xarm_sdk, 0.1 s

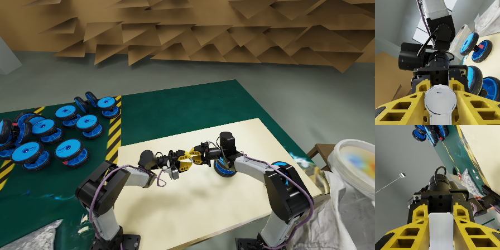R 328 2 203, -8 99 -13, -48 -15 -86, 22. L 292 11 222, 5 -99 13, -49 -14 -86, 31. Camera -71 19 842, 68 1 -73, 3 -100 2
right.set_servo_cartesian([327.5, 2.3, 203.4, -98.5, 29.1, 0.2])
right.set_gripper_position(199)
left.set_servo_cartesian([291.8, 11.0, 221.8, -81.6, -29.2, 179.0])
left.set_gripper_position(282)

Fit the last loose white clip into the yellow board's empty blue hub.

right.set_servo_cartesian([327.4, 3.3, 203.1, -98.7, 28.8, 0.2])
right.set_gripper_position(154)
left.set_servo_cartesian([291.8, 11.0, 221.6, -81.6, -29.2, 179.0])
left.set_gripper_position(473)
